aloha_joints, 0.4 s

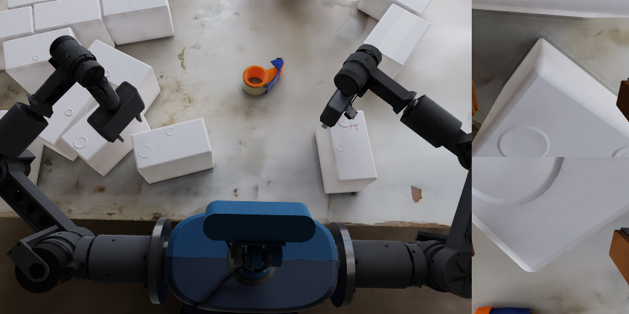R joints 12 70 -73 -80 -97 -3, 429 -250 159, 0 1 -100, -83 56 1, 68. L joints -21 45 -87 77 -104 83, 360 332 191, 3 0 -100, 81 -59 2, 68. Camera -36 35 1100, 33 0 -94, 2 -100 1
[-0.360, 0.778, -1.521, 1.350, -1.817, 1.441, 1.00, 0.206, 1.219, -1.267, -1.402, -1.692, -0.055, 0.99]

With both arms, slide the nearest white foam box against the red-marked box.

[-0.348, 0.788, -1.513, 1.350, -1.814, 1.438, 1.00, 0.223, 1.233, -1.247, -1.392, -1.701, -0.065, 1.00]
